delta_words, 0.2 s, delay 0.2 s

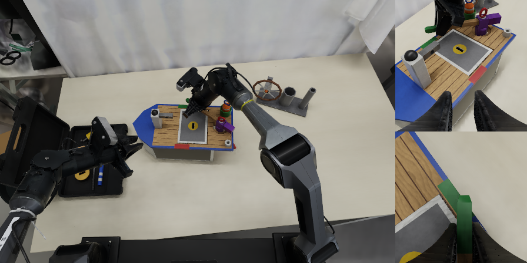R -19 718 459, -35 91 22, 62 5 78, 13. L -178 616 272, 65 56 51, 62 0 -79, 21. Camera 866, -1 90 45, 100 1 0

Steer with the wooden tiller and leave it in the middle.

R left 10 near 12 tipaway 3 ccw 7 tipright 2 close 1 L right 0 open 1
